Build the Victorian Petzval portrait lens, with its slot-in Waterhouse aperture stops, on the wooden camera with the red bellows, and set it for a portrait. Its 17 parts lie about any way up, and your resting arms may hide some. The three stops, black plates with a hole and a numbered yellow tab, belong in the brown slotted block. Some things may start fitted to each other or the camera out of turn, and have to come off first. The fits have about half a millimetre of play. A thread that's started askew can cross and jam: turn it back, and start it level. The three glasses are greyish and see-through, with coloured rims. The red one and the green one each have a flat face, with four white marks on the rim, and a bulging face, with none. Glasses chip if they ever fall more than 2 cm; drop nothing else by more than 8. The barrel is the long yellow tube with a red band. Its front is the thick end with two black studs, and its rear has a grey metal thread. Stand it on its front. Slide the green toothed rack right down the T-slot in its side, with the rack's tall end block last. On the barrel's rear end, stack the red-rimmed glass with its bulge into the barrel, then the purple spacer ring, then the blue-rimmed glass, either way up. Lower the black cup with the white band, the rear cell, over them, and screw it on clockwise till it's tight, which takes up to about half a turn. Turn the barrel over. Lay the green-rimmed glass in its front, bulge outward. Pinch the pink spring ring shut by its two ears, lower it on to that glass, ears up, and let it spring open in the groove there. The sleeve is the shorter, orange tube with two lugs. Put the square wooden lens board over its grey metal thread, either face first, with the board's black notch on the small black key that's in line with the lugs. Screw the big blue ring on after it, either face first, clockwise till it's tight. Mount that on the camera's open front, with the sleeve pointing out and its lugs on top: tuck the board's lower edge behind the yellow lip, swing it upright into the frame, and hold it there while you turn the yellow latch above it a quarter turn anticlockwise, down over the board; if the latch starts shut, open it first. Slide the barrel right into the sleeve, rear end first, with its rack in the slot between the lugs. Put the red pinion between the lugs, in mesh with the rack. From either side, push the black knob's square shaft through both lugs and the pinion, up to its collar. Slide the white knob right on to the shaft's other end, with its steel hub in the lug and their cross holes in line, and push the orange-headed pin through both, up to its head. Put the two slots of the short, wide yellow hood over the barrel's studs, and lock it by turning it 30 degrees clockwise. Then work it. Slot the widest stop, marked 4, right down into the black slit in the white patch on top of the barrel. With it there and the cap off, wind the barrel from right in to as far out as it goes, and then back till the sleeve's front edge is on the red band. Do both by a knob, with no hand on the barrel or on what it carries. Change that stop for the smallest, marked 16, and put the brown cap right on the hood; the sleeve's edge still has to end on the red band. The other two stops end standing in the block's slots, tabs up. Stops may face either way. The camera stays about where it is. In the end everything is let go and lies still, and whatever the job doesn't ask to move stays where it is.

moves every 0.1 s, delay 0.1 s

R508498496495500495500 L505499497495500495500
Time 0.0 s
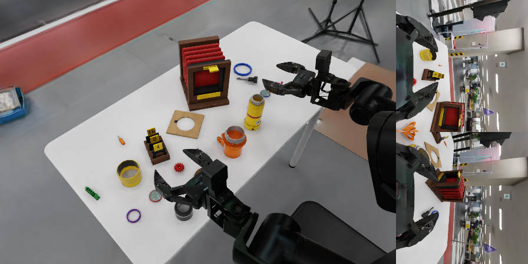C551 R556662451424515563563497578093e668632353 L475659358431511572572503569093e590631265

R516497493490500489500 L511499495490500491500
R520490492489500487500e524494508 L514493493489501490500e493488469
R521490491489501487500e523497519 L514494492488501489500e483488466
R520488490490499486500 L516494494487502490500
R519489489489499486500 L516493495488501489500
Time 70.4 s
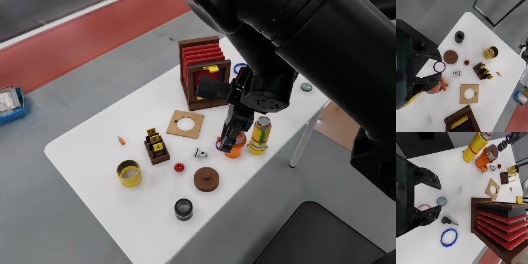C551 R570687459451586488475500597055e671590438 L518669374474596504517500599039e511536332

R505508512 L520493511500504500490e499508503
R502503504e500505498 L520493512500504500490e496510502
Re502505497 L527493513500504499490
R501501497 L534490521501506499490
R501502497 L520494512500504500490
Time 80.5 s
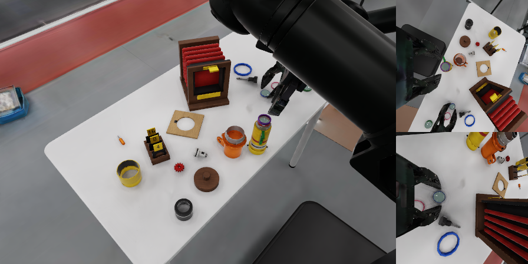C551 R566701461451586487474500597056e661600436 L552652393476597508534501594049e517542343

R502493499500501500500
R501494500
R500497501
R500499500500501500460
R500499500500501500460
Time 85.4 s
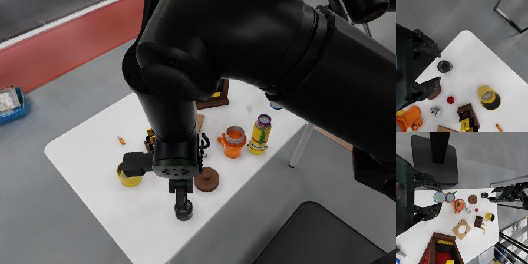C551 R558656401462587468436500577040e657591441 L489685335499600500498500600065e499539307

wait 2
R491501493
R484501487500502500490
R486501488
R489502491
R491505493499501500490
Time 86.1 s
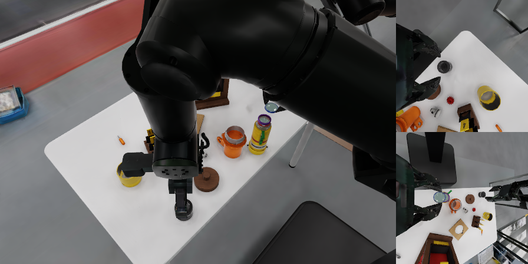C551 R554656397461587469437500578040e651594440 L489685335499600500498500600065e499539307

R492504492
R494504494499501499490
R495503495e491498501
R498506497e495496502
R499507501
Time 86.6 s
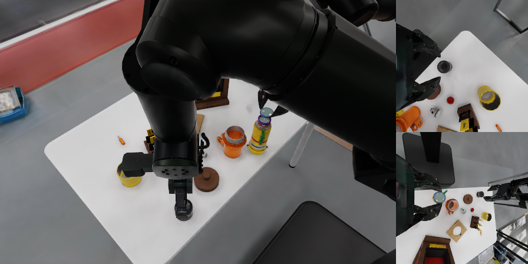C551 R549657394461586468438501578040e646597439 L489685335499600500498500600065e499538307

R501509501
R501509501
R501506501
R502504500
R501503501
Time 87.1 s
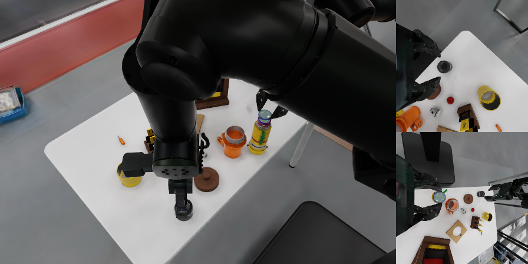C551 R549660394461586468438500578040e646596439 L489685335499600500498500600065e499538307

R501502500
R502502500
R502502500
R502502500
R502502500
R502502500
R502502500
R502502500
R501502500
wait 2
R501502500
R502504500
R501504501
R500503501
R500502500
R500502500
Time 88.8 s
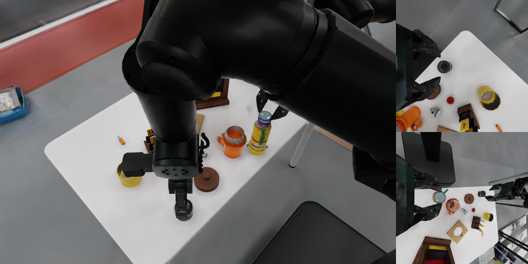C551 R549661394461586468438501578040e647597439 L489685335499600500498500600066e499538307

R500503500e500495503
R500503500e500494503
R500501503
R499501502
R499501501
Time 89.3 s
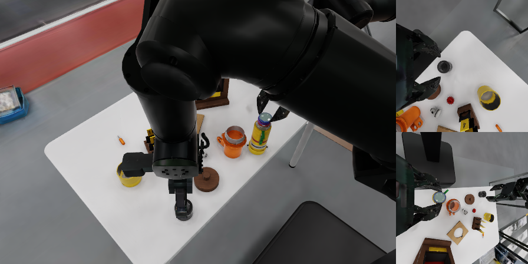C551 R550663394461586468438501578040e647596439 L489685335499600500498500600066e499538307

R499502501
hold
hold
R500500500
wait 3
R500500500500500500514
R500500500500500500512
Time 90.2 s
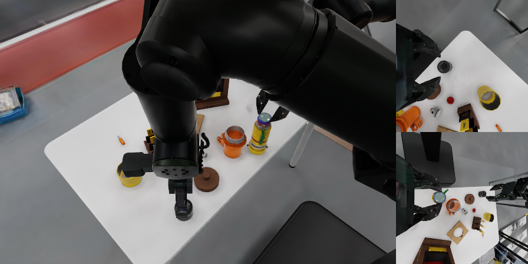C551 R549663394461586468438501578040e647596439 L489685335499600500498500600066e499538307

R500500500500500500510
hold
hold
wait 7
L499509501500499499500
L499516501
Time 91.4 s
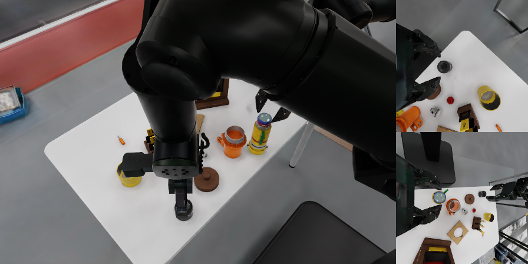C551 R549663394461586468438501578050e647596439 L489685335499600500498500600066e499538307

L500515500
L501513499500499500500
L500512500e501508511
L500511500e501507512
L499507499
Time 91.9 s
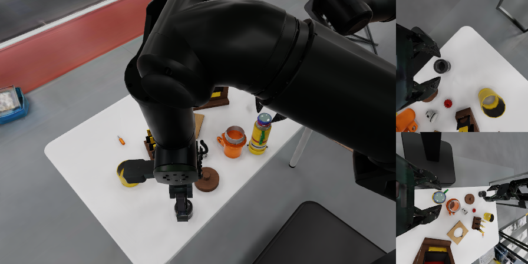C551 R549663394461586468438501578050e647596439 L489692335500600500496500600066e498544310

L499507498
L500507499
L500508500
L500508501
L499505501e502503508
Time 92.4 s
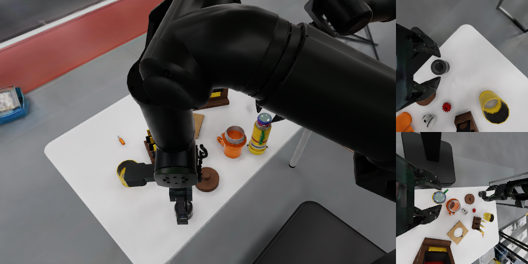C551 R549663394461586468438501578050e647596439 L489696335500600500497500600066e498547312

L500502500e502501507
hold
L499501498500500500460
L499501499500500500460
L500501499500500500460
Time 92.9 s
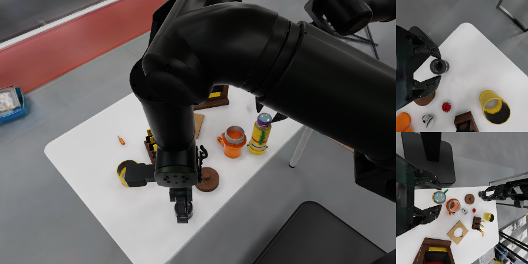C551 R549663394461586468438501578050e647596439 L489696335500600500497500600056e498547314

L500501499500500500460
L500501499500500500460
L500501499500500500460
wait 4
R505489504 L500487500
R510478508 L500473500500499500490
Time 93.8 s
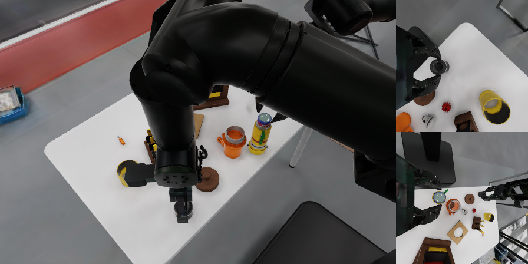C551 R550663394461586468438501578050e648595440 L489696335500600500497500600053e498546314

R509477512498501505500 L498464501500493501490
R509484511495501509500 L498462501500488501490
R510494507496501506500 L498472501501491500490
R507506502494501508505 L499477503501488500490
R502513499491501514505 L502476503500483500490
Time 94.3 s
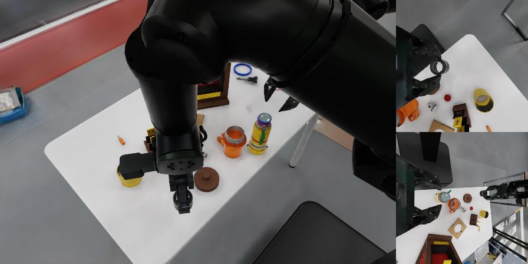C551 R554655398452580463439499579051e662590440 L489681335500600500482500598053e501534308

R508524501489503513508 L505480507500482501490
R510526499488503512505 L507486510500482501490
R509526500489503512507 L511491511500483500490
R508526500489502513505 L511492512501483500490
R507525500489502513506 L510493513501482500490
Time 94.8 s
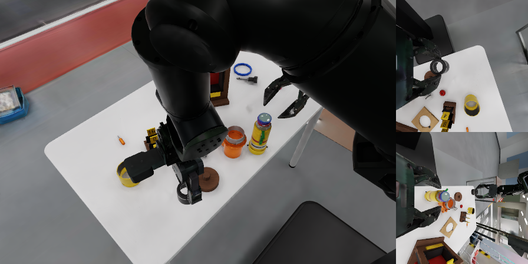C551 R554662398431555453442497581060e677593434 L493673338500600499449500586053e503529306

R507527501489503513505 L510493512501482500490
R506525499489502513506 L510494513501483500490
R507526499489502513505 L511494512500482499490
R505525501489503514506 L511494513500482500490
R505526501489503513505 L509494513501483501490
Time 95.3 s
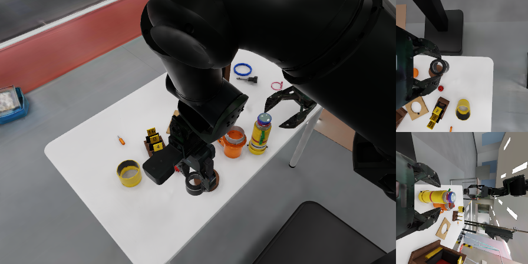C551 R555672398419524447445498583068e676608425 L498670343501600500422501563053e503528307

R505525502490503512506 L510494512501483500490
R503522502491503512500 L509494512500482500490
R502516502495502507500 L509494513500482500490
R500509502e492510488 L509494513500483500490
R499500504 L509494511500483500490
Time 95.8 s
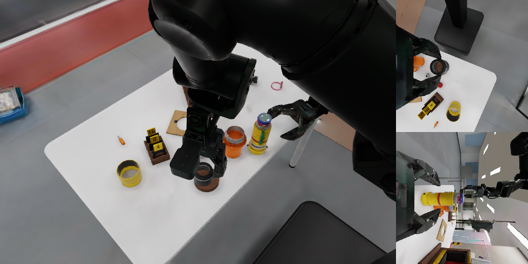C551 R557681397415500447447501585074e663625410 L503667348500600500406500533053e504528310

L509494512501482500490
L509494512501482500490
L509494511500483500490
L509495511500483501490
L508495511500482501490
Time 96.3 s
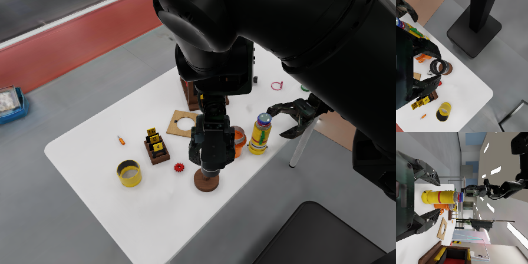C551 R557681398415500448448500585074e663626410 L508664353500600500400500499054e505528312

L509494511500482500490
L508494511501482500490e498502499
L509494512501482500490e498502498
L510494512501482499490
L506497507500490500490
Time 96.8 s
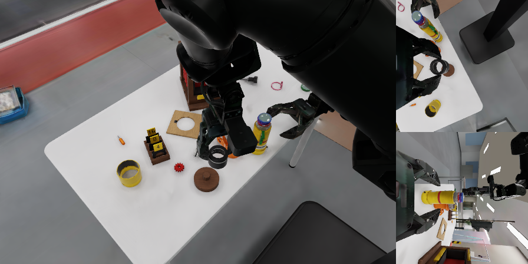C551 R557681398415500448448500585074e663626410 L513662358500600500407500464054e505527313

L505497506500492500490
L507496507500489500490
L506496507500489500490
L504498504501495500490
L503498504501495500490
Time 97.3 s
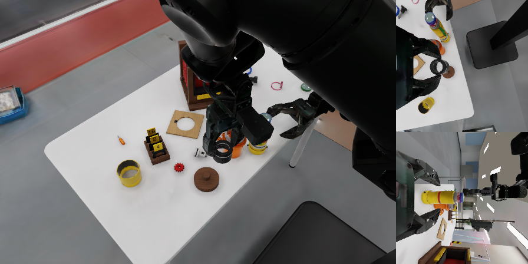C551 R557681398415500448448500585074e663626410 L516660361500600500415500448054e506527313

L505497505500492500490
L505496507500491500490
L506496506501492500490
L503498504501495500490
L502499502
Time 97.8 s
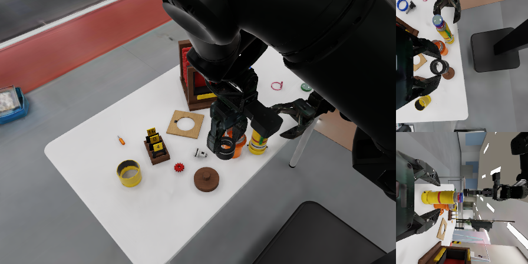C551 R557681398415500448448500585074e663626410 L518659363500600500423500437054e506527313

hold
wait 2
L504497505500492500490
L508495509500484500490
L511494510500483500490
L511494510500483500490
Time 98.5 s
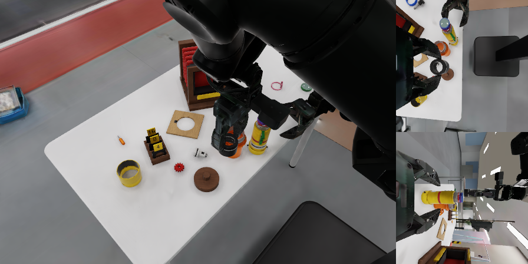C551 R557681398415500448448500585074e663626410 L520658366500600500434500425054e506526313

L511494510501482500490
L511494509501482500490
L511494509500483500490
L511494510500483500490
L512494510500483500490
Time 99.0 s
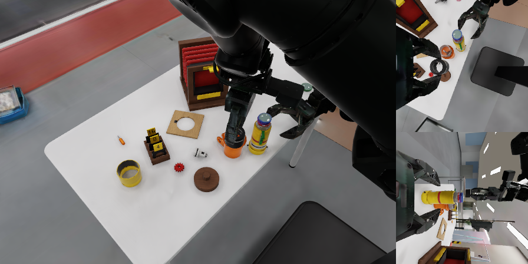C551 R557681398415500448448500585074e663626410 L525655371500600500464500407054e507526315

L513495509500483500490
L512494510500483500490e500504507
L512494511501483500490e500505508
L513495511501482500490
L513495511500483500490
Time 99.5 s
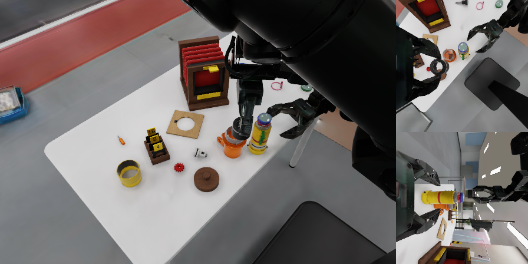C551 R557681398415500448448500585074e663626410 L530652375499600500499500400054e508526318

L513494512500483500490
L511494513501482500490
L511494513501483500490
L511494513501483500490
L512494513501482500490e500513512
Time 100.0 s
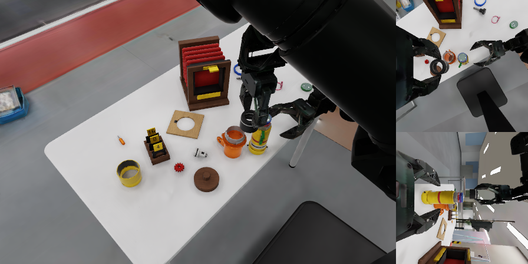C551 R557681398415500448448500585074e663626410 L535649380500600499533499405054e510528325

L512494513501482500490e499515513
L514494513501482500490
L512494514501482500490
L511494514501482500490
L510494513501482500490
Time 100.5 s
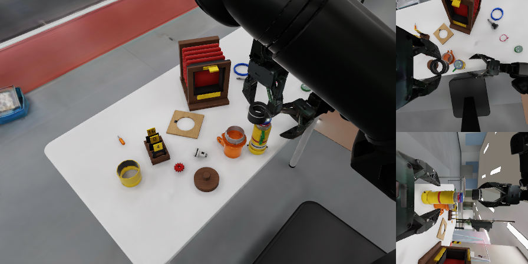C551 R557681398415500448448500585074e663626410 L541646385499600499563500422054e512533332

L510494513501482500490e505509512
L509494513501482500490e506507511
L510495513501482500490
L508495513501482501490
L505497512501481501490
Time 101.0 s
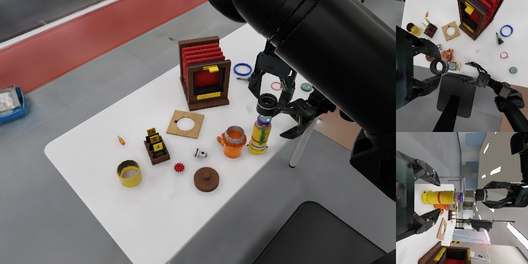C551 R557681398415500448448500585074e663626410 L547643390500600500585499448054e516535338

L503499511501481501490
L501509508500482501490e501508506
L499516506500483502490e495516505
L501515501499489500490
L499513499500493500490
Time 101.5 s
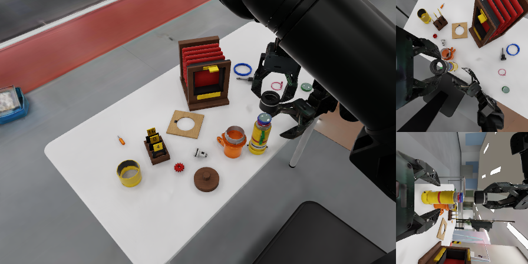C551 R557681398415500448448500585074e663626410 L550646394499600500597501477054e518536341

L498511501500494500490
L499511498499495500490e491518499
L499510500500496500490e489520498
L503509500500496499490
L501508501500496500490
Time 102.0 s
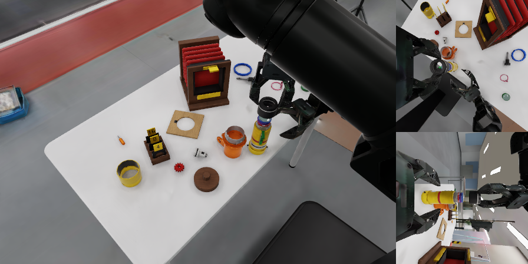C551 R557681398415500448448500585074e663626410 L549651394499600500599500487054e515543341

L499508500500496500490
L499507499e492515497
L499504499e493513497
L503502500
hold
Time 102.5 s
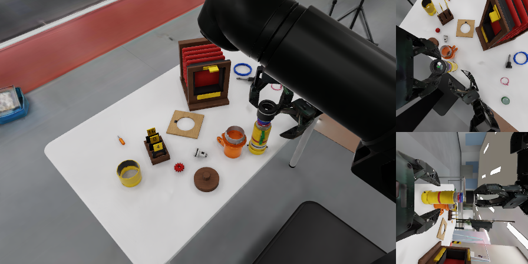C551 R557681398415500448448500585074e663626410 L549654394500600500600500491054e513547340

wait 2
L500503500
L500505501500502500490
L500507500
L501507500e495515499
L501506500e494516498
